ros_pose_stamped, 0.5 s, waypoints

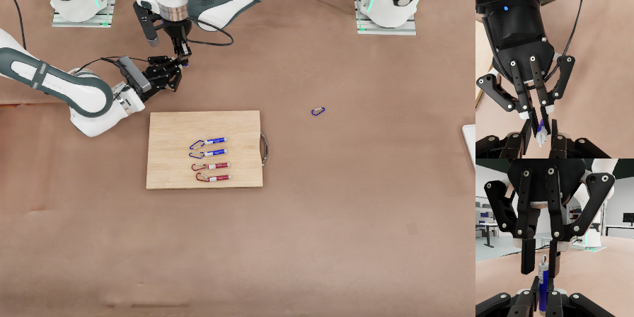R 255 -144 92, -65 76 -1, 76 65 1, 13. L 255 -148 123, 4 -9 -99, -92 -40 0, 27. Camera 872 23 1030, -32 0 -95, -1 100 0
right_pose: {position: {x: 0.2549, y: -0.1439, z: 0.0918}, orientation: {x: -0.297, y: -0.644, z: -0.299, w: 0.639}}
right_gripper: {position: 0.0127}
left_pose: {position: {x: 0.2551, y: -0.1482, z: 0.1233}, orientation: {x: 0.836, y: -0.547, z: 0.042, w: 0.027}}
left_gripper: {position: 0.0271}

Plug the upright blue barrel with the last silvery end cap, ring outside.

right_pose: {position: {x: 0.2562, y: -0.1456, z: 0.0908}, orientation: {x: -0.305, y: -0.638, z: -0.299, w: 0.641}}
right_gripper: {position: 0.0002}
left_pose: {position: {x: 0.2510, y: -0.1379, z: 0.1198}, orientation: {x: 0.836, y: -0.546, z: 0.041, w: 0.026}}
left_gripper: {position: 0.0266}
